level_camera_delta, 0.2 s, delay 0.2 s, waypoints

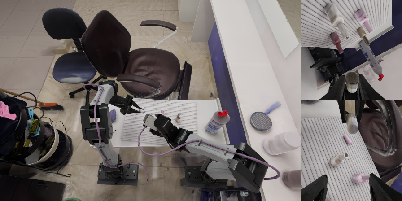R 2 823 330, -42 60 68, 45 -51 73, 50. L -80 820 386, 81 58 -12, 43 -44 78, 16. Camera 974, -2 88 48, 100 2 0

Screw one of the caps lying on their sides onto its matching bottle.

R482478508529463493501 L500499499500500500484
